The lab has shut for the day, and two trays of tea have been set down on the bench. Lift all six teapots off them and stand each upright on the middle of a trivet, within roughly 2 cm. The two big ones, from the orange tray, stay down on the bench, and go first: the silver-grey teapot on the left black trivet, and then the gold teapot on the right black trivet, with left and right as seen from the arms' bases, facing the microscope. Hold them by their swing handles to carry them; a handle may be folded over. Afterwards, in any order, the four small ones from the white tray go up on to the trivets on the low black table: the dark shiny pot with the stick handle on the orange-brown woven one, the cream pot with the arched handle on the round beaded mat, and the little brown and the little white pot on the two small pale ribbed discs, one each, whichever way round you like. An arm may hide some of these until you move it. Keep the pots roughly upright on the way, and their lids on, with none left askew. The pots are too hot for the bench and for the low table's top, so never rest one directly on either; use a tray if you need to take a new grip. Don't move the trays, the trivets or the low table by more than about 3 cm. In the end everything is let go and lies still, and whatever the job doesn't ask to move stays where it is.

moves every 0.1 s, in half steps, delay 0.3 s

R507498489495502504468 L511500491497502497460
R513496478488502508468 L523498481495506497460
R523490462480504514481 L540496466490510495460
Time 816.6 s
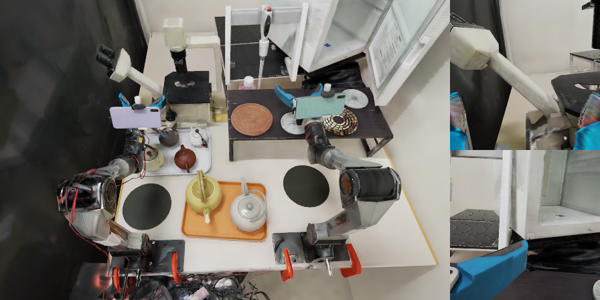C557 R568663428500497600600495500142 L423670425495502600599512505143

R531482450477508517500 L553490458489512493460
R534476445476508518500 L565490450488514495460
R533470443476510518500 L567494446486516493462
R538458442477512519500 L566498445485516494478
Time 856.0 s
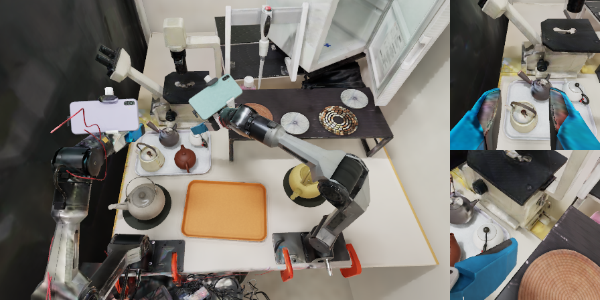C557 R482680396465568564579484560110 L424652371492559580600502509056

R473568520497496497500 L424488506511476504500
R481570518496498495500 L431488508511478504500
R489552512 L448490507510484502500
R498542513497500497500 L457492505507488502500
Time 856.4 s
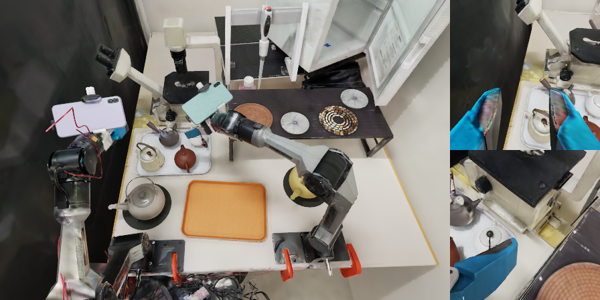C557 R476688399463568563577485561110 L412652372480556581598502522056

R502538514 L464494504504490502500
R503538513499500496500 L473496505504492502500
R503536510 L478496505504494502500
R507528505 L483498504504496502500
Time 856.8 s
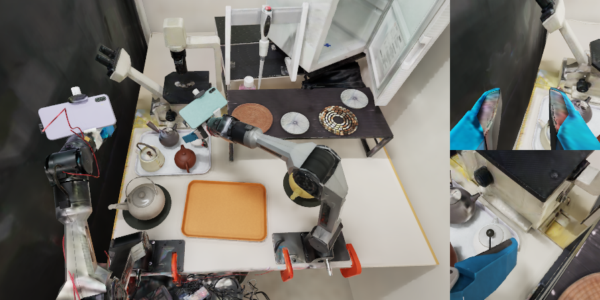C557 R473697401463570561577486562110 L402650372471552580595502533056

R507522505497500497500 L490500503
R507522505 L497500505
R507524505 L501500504
R507522505 L501500504
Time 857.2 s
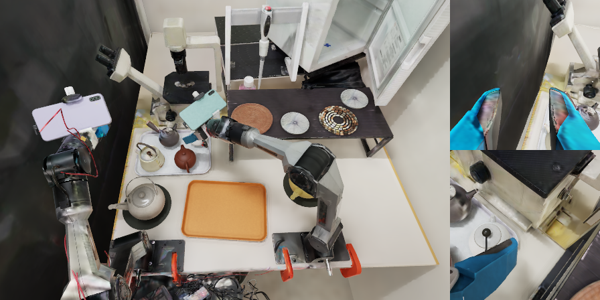C557 R472701402464570561577485562110 L399649372468550580593502536056

R505522503497500497500 L501500504
R507520502 L501500504
R507514499
R507508499
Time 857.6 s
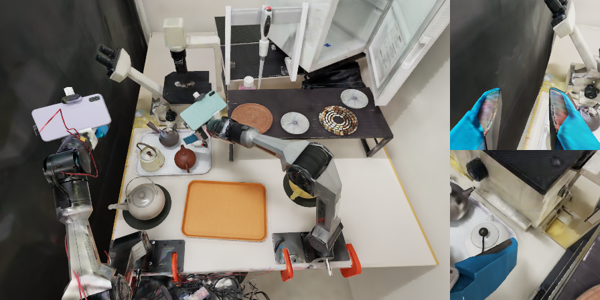C557 R473703404464571561577486562110 L399649372468550580593503536056

R504504499
R504504499
R504502499
R504502499
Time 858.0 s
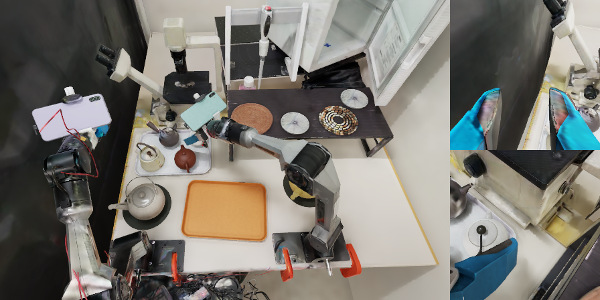C557 R473705404465572560577486562110 L399649373468550581594503535056

R504502499
R504502499
R504502499
R504502499
R504502499
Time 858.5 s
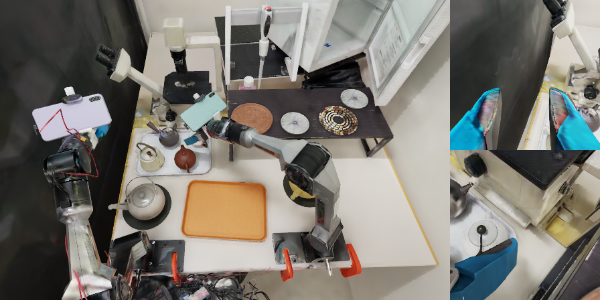C557 R473705404465572560577486562110 L399649373468550581594503535056

R504502499
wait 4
R500510506500500500495
R496522511500500500495
R493540519
R486554527
R482556528
R478550527
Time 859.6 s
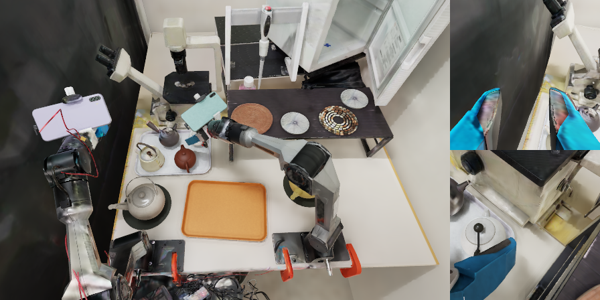C557 R474708405466573560577485562106 L399649373468550581594503535056

R477538522
R477526519
R477512517
R479504515504498505500
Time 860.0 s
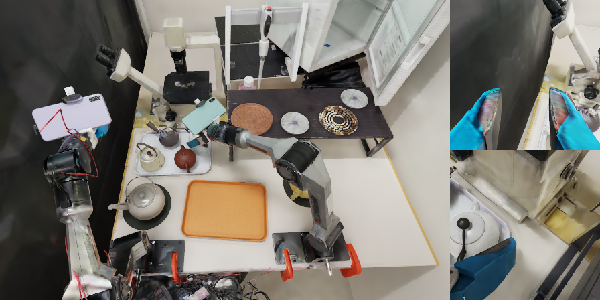C557 R474719408467574559577485562106 L399649373468550581594503535056

R481494511504498505460
R482492510504498505460
R482490507504498505460
R484490506503498503460
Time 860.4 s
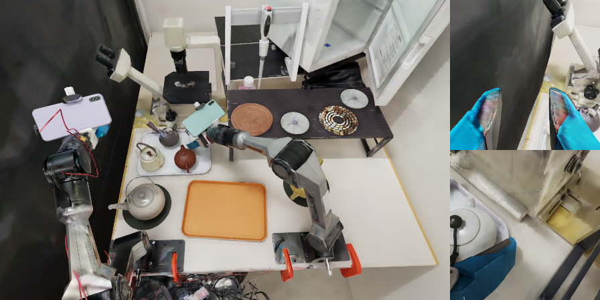C557 R473722409467574559577485562099 L399649373468550581594503535056

R484490506503498503460
R485490504503496503460
R487480503
R490468503
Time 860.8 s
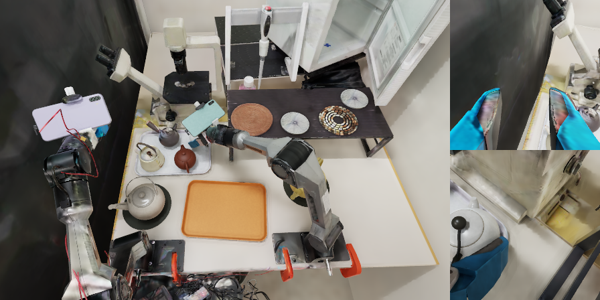C557 R472722410467573560578485561081 L399649373468550581594503535056

R491438505503500503490
R496412508
R502376499
R502350487505500503490
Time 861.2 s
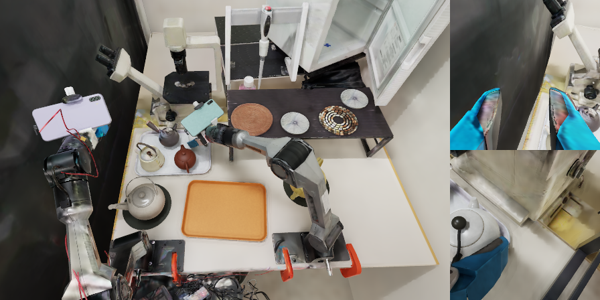C557 R471721410467574559577485562081 L399649373468550581594503535056

R515340471507500505490
R528342458505500503490
R543354448505504503490
R555366448504506502490
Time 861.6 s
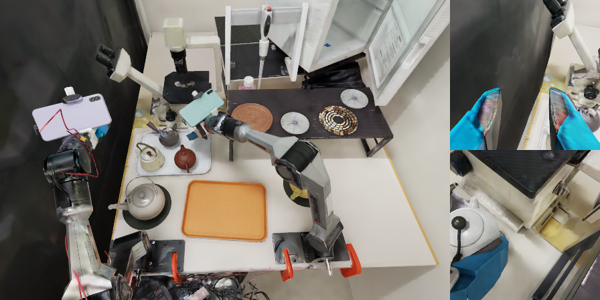C557 R473706410468574559578484561081 L399649373468550581594503535056

R568382456503508503490
R575398465503510503490
R576416475503512503490
R576432485501514502490
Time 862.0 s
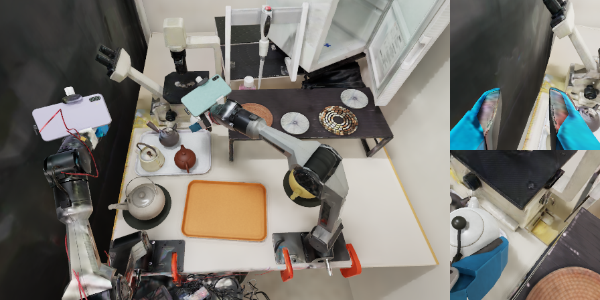C557 R481683402470572562580483558081 L399649373468550581594503535056

R579446494501516502490
R581454500500518500490
R580456505503518500490
R582458507503520500490
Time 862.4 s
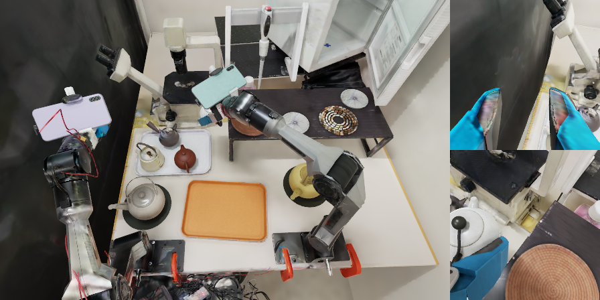C557 R490672399472572564583484554081 L399649373468550581594503535056

R583458514504520502490
R584462516503522500490
R585466517503522500490
R586468519501524502490
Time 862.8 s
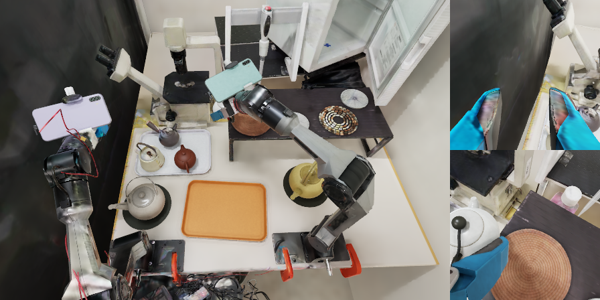C557 R504666400480572566588484545081 L399649373468550581594503535056

R585466523504524502490
R583464524505524503490
R583466524505524503490
R583466524505524503490
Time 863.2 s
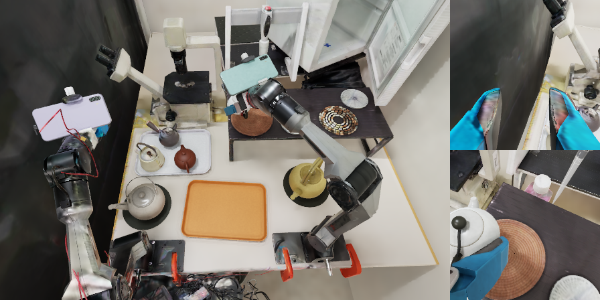C557 R515665402488573567592483535081 L399649373468550581594503535056

R584468526504524502490
R584470526506524500490
R586472524506526500490
R586476524506526500490
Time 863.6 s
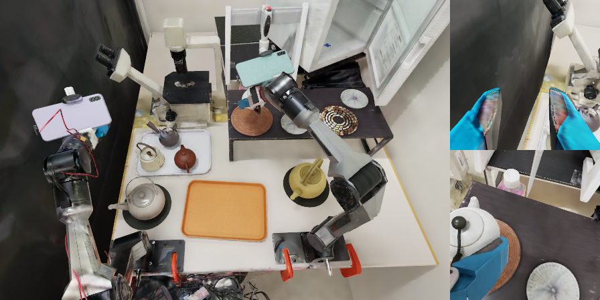C557 R527663405496574568596484523081 L399649373468550581594503535056

R586478524504526502490
R584480526504526502490
R584482526506526500490
R583488524504524499490
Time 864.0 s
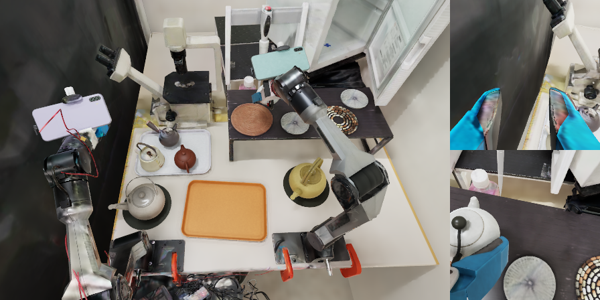C557 R540661409505573568598484510081 L399649373468550581594503535056

R585490523503524500490
R585492523503524500490
R586492521503526500490
R583492521503526500490
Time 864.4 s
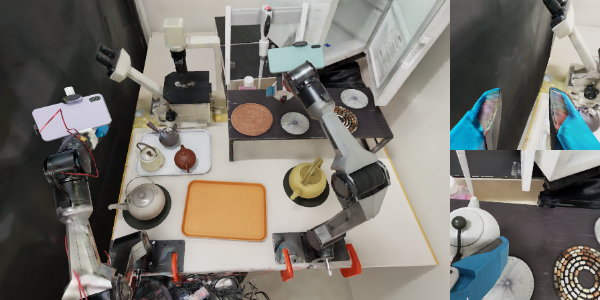C557 R553660413514573567599484496081 L399649373468550581594503535056

R584492518503524497490
R585492517503524497490
R587494516503524497490
R587494516504524499490
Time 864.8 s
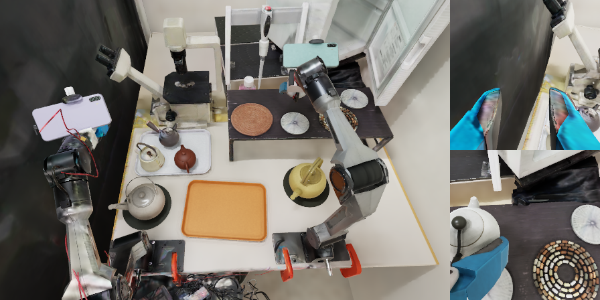C557 R567661416524573564597485482081 L399649373468550581594503535056

R587496516504524499490
R587496516504524499490
R585494517504524499490
R585494514504524499490
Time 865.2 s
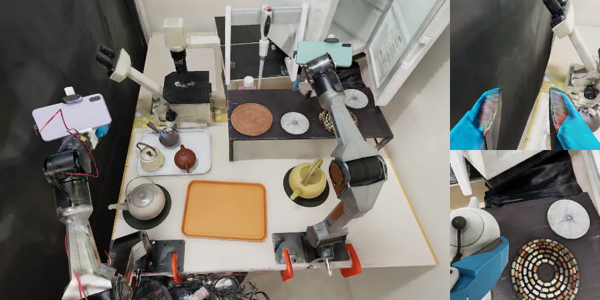C557 R580663418532573560594484469081 L399649373468550581594503535056

R584494513504522499490
R587496510503522497490
R587498510503522497490
R586498509503522497490
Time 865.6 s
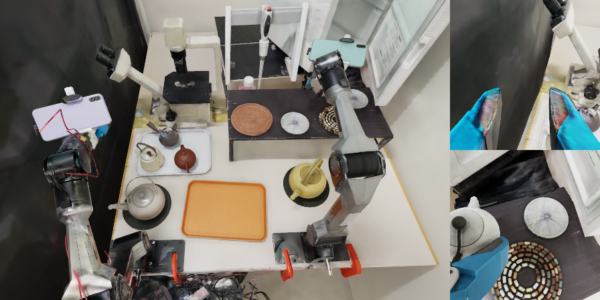C557 R591664421538573556590485459081 L399649373468550581594503535056

R587500507503522497490
R582500507503522497490
R561496504503516497490
R551494504504514499490
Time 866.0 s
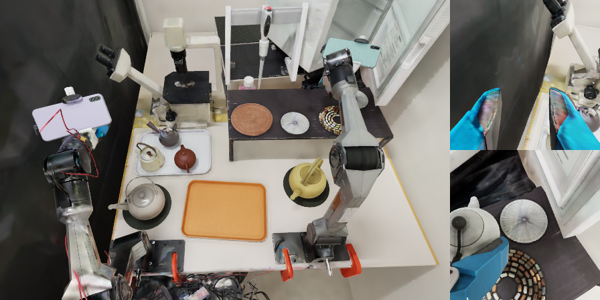C557 R604667422545573551585484449081 L399649373468550581594503535056

R544492502504510499490
R542492504504510499490
R539492503503510497490
R528488505505506496490
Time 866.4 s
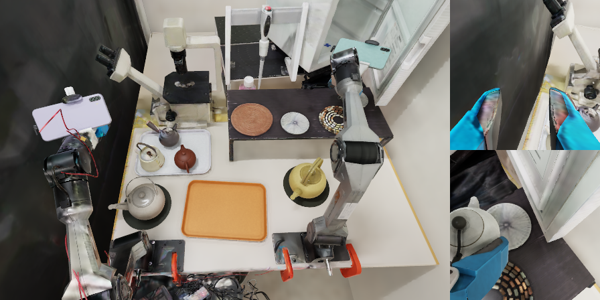C557 R614669423549573547580484442081 L399649373468550581594503535056

R524488503503506497490
R524488503503506497490
R527488504503506497490
R527490501503506497490
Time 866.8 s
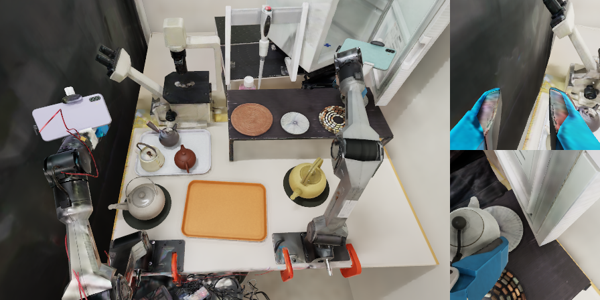C557 R618670424551573545577484439081 L399649373468550581594503535056

R527490498503506497490
R520488499503506497490
R516484500503504497490
R511484501
